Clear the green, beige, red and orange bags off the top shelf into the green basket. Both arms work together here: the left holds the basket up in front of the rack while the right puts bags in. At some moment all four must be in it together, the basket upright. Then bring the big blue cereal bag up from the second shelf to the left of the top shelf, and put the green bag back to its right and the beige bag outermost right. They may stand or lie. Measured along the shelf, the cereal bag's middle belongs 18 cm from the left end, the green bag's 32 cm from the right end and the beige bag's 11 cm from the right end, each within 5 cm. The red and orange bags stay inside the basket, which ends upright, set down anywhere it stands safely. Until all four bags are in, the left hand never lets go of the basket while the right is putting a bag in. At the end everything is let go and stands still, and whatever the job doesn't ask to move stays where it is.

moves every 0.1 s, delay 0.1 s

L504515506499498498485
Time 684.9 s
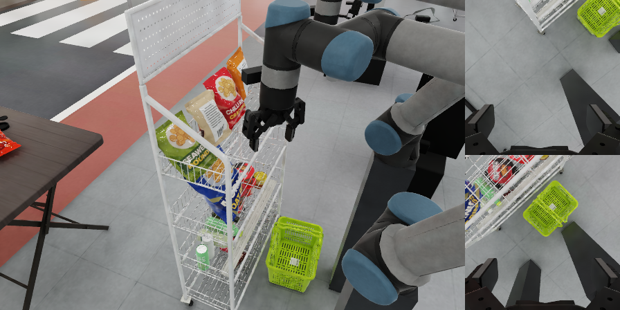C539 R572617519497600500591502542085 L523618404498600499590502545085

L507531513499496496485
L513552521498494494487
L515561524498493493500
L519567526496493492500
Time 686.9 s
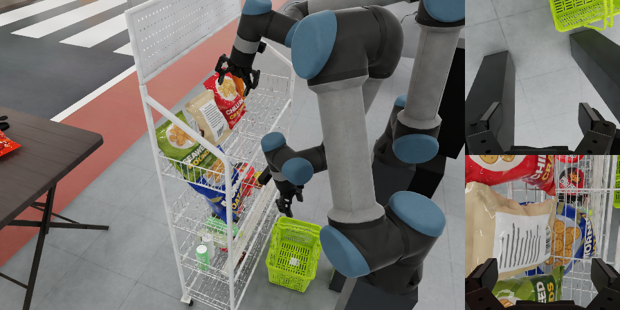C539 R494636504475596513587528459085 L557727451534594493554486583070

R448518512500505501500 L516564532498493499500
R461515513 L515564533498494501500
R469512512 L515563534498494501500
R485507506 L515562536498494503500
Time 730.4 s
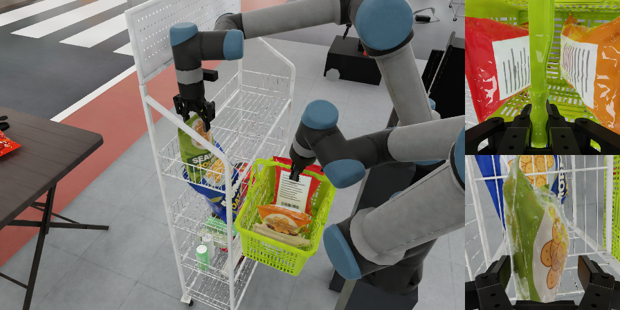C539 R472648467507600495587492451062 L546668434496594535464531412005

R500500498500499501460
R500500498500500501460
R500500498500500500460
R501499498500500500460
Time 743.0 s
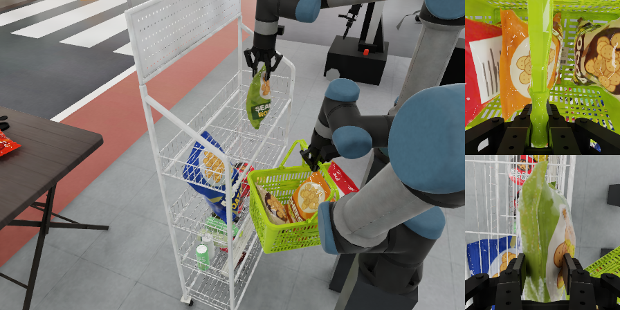C539 R520634527496600501592504461032 L564668443497598517401500485005

R439515528 L509500507500540500496
R447520522 L507500505500540500496
R456524518 L504500503500540500496
R473527511 L500499500500540500496
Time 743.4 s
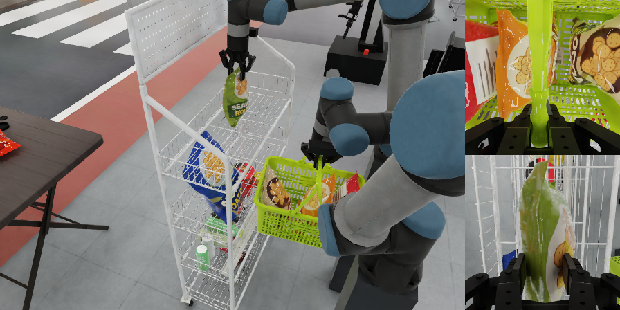C539 R501641536497600501591503459032 L566668445506599516406500535005

R483526507 L497500498500540500496
R493517502 L494499495500540500496
R497509500 L492500494500539500496
R500504498499500499522 L491500493500539500496
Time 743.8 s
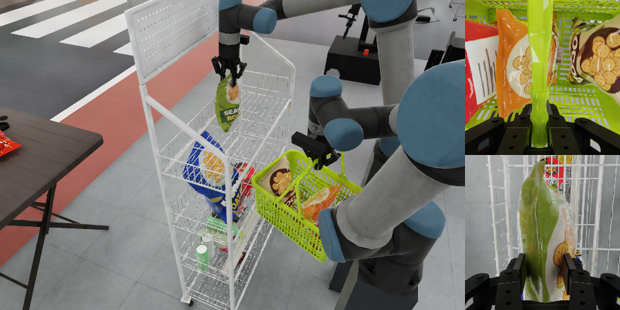C539 R496646539497600502591504459032 L565668443513599511435500576005

R501505498499500499522 L490500493501539500496
R496506500502500505540 L486499491504539500496
R491508502505500511540 L482499490507539500496
R481508507506500515529 L476500488512538500496
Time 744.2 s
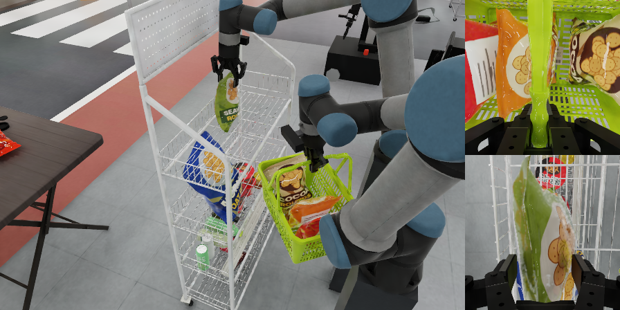C539 R494647539491599505591510460063 L560668440517598508479496598005

R475508510506500515517 L473500488515537499496
R474503511505500513505 L473500487516533499496
R478500509505500511500 L475500488515531499496
R495489502502500506500 L480499490512523499496
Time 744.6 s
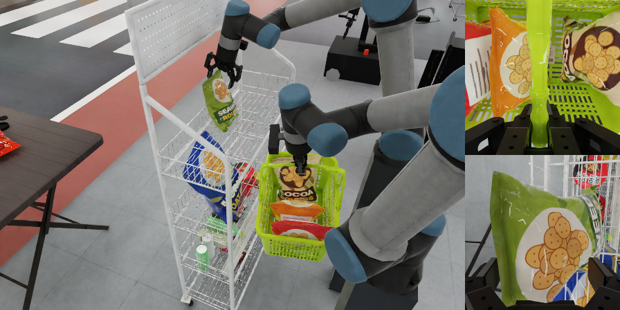C539 R485647543473596512587529461080 L551668436523596517523477595005

R509482496 L484499493509518499496
R532483485 L492499497505509499496
R545490480 L497500499502504500496
R559497471500497499500
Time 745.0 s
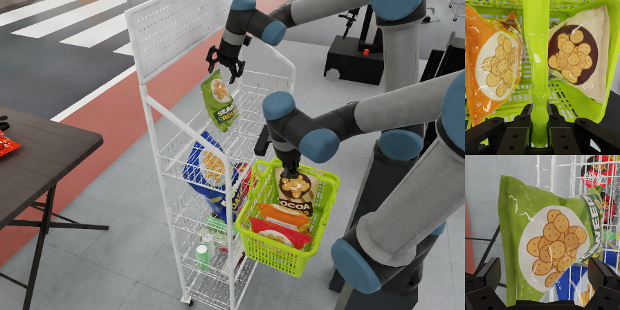C539 R491642540471595513587531461080 L547668434527594521537470588005

R563498467500493499500
R561504458501482498473
R556510453501474497473
R548516448501465496475
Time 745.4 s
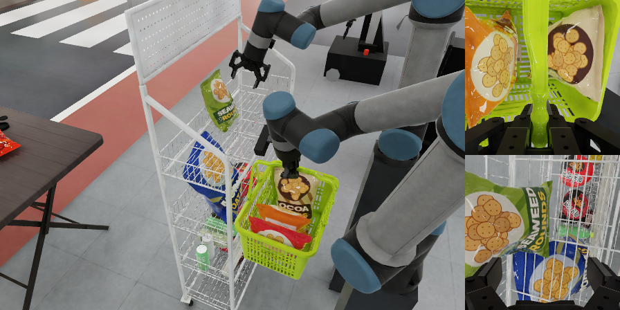C539 R512642527472595509592530474070 L547668434527594521537470588005

R544519447501462496490
R542520446501460496500
R542520446501461496500
R542520446501461496500
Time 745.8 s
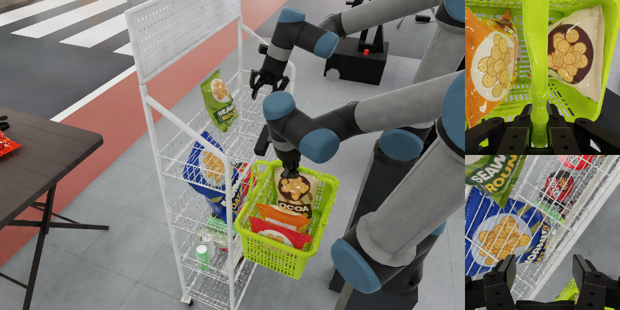C539 R530649506475597497594525525053 L547668434527594521537470588005

R542521446501460496500
R543521446502460495500
R543521446502460495500
R541524446502462495500
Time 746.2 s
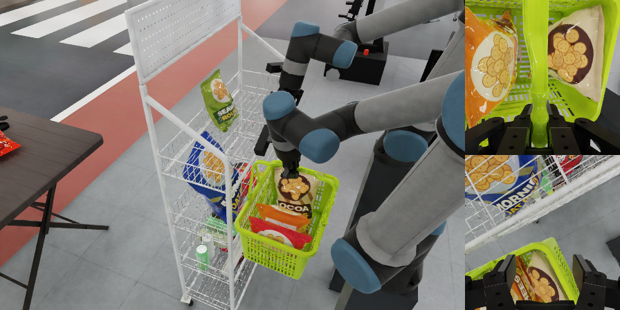C539 R545656487485598489571519568053 L547668434527594521537470588005

R539528447502465495500
R530536453503475495500
R522542459504483496500
R512547467505493497500
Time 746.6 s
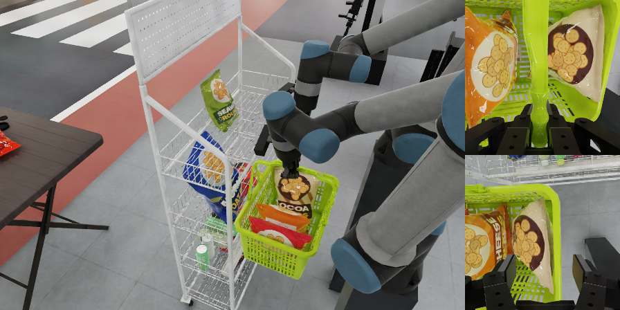C539 R555667470494599488544513589053 L547668434527594521537470588005

R508547471505497497500
R505540478505500497500
R505533482504500497500
R504518490
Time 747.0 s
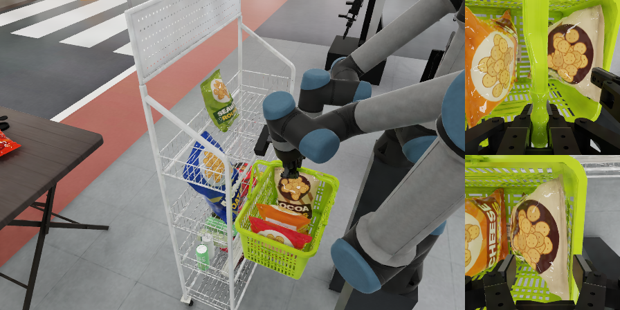C539 R557681461497600495542506591053 L547668434527594521537470588005

R504509495
R503502499
R503502500
R502502500
R502502500
R502502499
R502501499
R502501500
R502501500
R502501500
R502501500
R502501500
R491507505503499499500
R479513511505499498500
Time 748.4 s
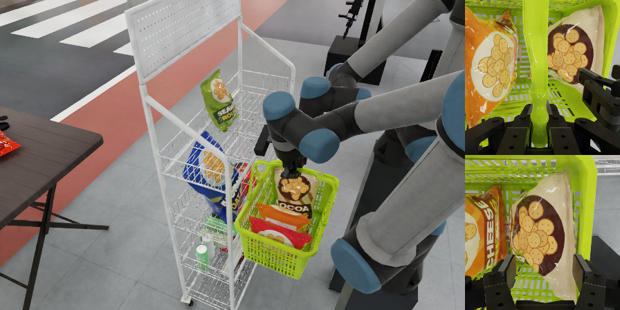C539 R557684460498600496542505591053 L547668434527594521537470588005

R469518516508499497500
R468518517508499496500
R471519515507499497500
R474519513506499497500
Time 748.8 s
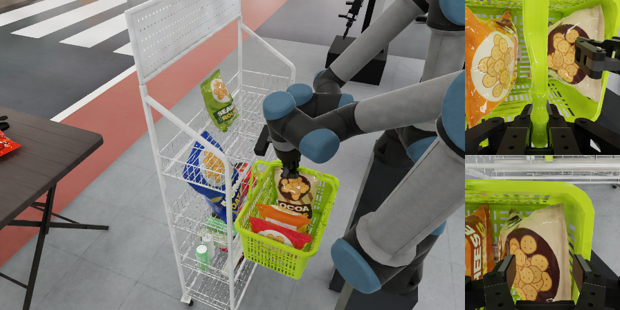C539 R547690466502600504541495591053 L547668434527594521537470588005

R485520508504499499500
R493519504
R500519501
R501519502
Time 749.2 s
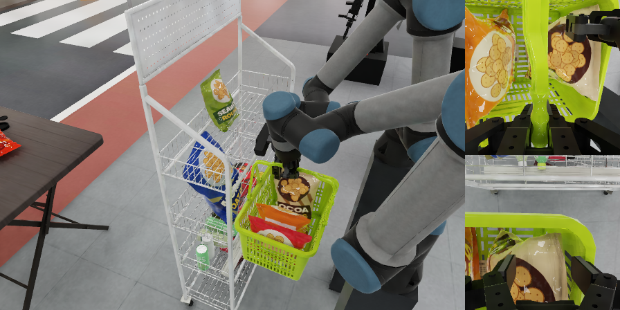C539 R542697468503600509540491591053 L547668434527594521537470588005

R501513502
R501506501
R500499492497500500500
R500497484494500502500
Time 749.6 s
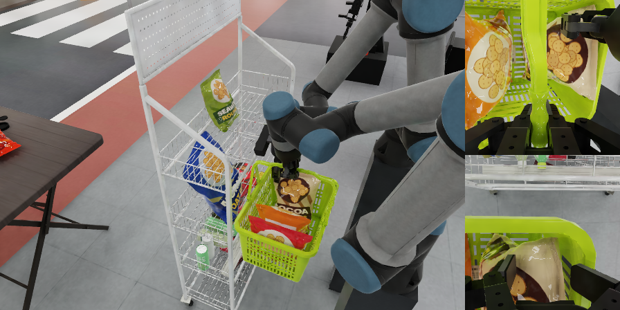C539 R542700468503600509540491591053 L547668434527594521537470588005

R502495477492500503500
R505495476492500504500
R512495475492500503500
R518496475492500503500
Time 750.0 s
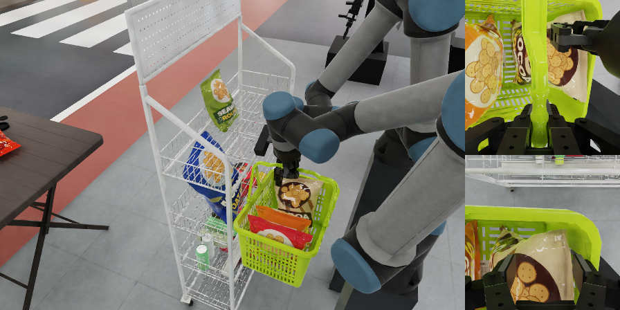C539 R543699461500600500540501592053 L547668434527594521537470588005

R522498477491500503500
R523500480491500504500
R518507493493500504500
R512512504494500503500
